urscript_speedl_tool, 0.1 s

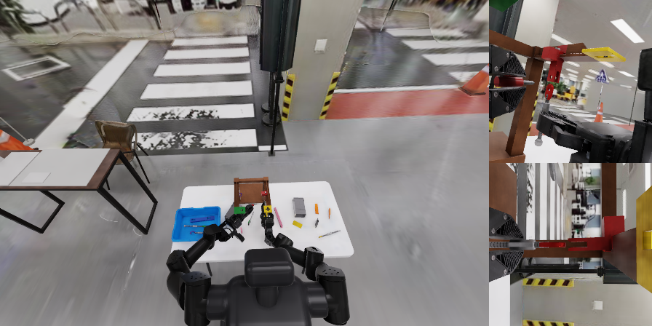R 107 1235 682, -3 0 100, 100 0 3, 13. L 5 1177 625, 74 -8 67, 20 98 -10, 12. Camera 1376, -2 76 65, 100 3 0

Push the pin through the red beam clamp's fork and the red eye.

speedl(in_tool([0.000, 0.000, 0.000, 0.00, 0.00, 0.00]), a=5) # right
rq_move(255) # right
speedl(in_tool([-0.009, -0.023, 0.085, 0.15, 0.33, 0.62]), a=5) # left
rq_move(255) # left
